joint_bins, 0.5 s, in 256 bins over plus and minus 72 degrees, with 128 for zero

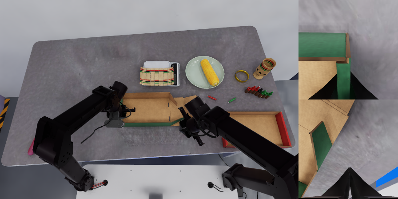R joints 33 79 48 -42 -16 96, 205 -114 81, 6 39 -92, -86 -44 -24, 0. L joints -25 103 68 -52 -2 156, 298 172 34, 3 1 -100, 2 100 1, 8. Camera 0 -14 878, 41 4 -91, -2 -100 -5

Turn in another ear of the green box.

118 144 133 140 120 103 0 128 128 128 128 128 128 0
